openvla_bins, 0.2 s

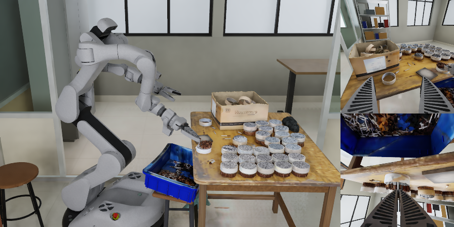R 152 141 1906, 77 58 -27, 47 -22 86, 3. L 40 -106 2213, 88 46 -15, -33 34 -88, 119. Camera 843, 0 -94 -34

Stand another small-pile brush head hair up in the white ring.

127 134 131 128 127 128 4 128 128 128 128 128 128 253
